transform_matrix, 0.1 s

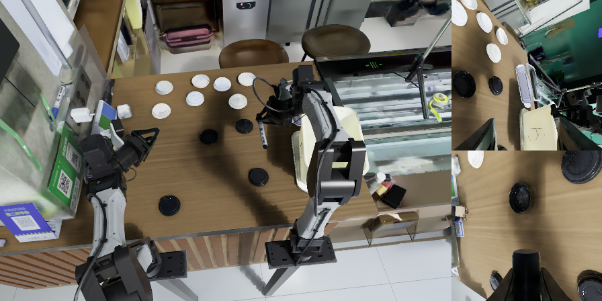R 386 -155 201, 33 62 -71, -6 -74 -67, 18. L 318 185 249, 77 -61 -21, -9 -42 90, 45. Camera -189 -4 902, 55 -3 -83, -9 -100 -3
right matrix: 0.940 -0.061 0.335 0.386 -0.268 -0.738 0.619 -0.155 0.209 -0.672 -0.710 0.201; gripper: 0.018
left matrix: 0.636 -0.093 0.766 0.318 0.672 -0.422 -0.609 0.185 0.380 0.902 -0.206 0.249; gripper: 0.045

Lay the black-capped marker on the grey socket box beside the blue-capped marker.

right matrix: 0.958 -0.053 0.280 0.382 -0.269 -0.497 0.825 -0.073 0.096 -0.866 -0.491 0.221; gripper: 0.004
left matrix: 0.653 -0.064 0.754 0.314 0.688 -0.365 -0.627 0.179 0.316 0.929 -0.195 0.252
